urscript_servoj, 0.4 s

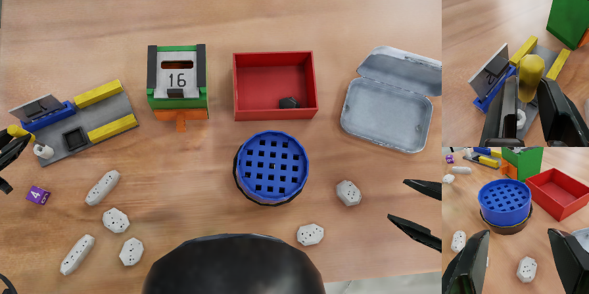R joints 45 -61 -39 -14 60 -11 73, 158 -236 174, 51 78 -35, 83 -56 -4, 49. L joints -9 65 25 21 -35 16 -68, 292 325 122, 73 -52 -44, -58 -81 -1, 16. Camera 113 16 689, 25 -1 -97, -4 -100 0
servoj([0.7863, -1.0636, -0.6875, -0.2393, 1.0492, -0.1952, 1.2671]) # right
rq_move(103) # right
servoj([-0.1548, 1.1289, 0.4365, 0.3688, -0.6069, 0.2725, -1.1795]) # left
rq_move(206) # left

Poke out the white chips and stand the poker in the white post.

rq_move(100) # right
servoj([-0.1683, 1.1470, 0.4384, 0.4234, -0.5954, 0.2606, -1.2010]) # left
rq_move(255) # left
